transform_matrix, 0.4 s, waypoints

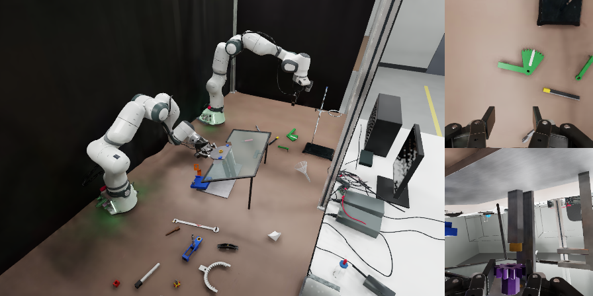R 299 -15 121, 94 -35 -4, 35 92 15, 40. L 597 636 281, -5 2 -100, 4 -100 -2, 51. Camera 954 -1103 1122, -39 70 -60, 88 48 0
right matrix: 0.015 0.350 0.937 0.299 0.155 0.925 -0.348 -0.015 -0.988 0.150 -0.041 0.121; gripper: 0.040
left matrix: 0.998 0.036 -0.049 0.597 0.037 -0.999 0.016 0.636 -0.048 -0.018 -0.999 0.281; gripper: 0.051

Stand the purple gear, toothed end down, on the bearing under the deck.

right matrix: 0.017 0.351 0.936 0.337 0.154 0.924 -0.349 -0.027 -0.988 0.150 -0.038 0.126; gripper: 0.000
left matrix: 0.998 0.036 -0.049 0.597 0.037 -0.999 0.015 0.635 -0.048 -0.017 -0.999 0.281
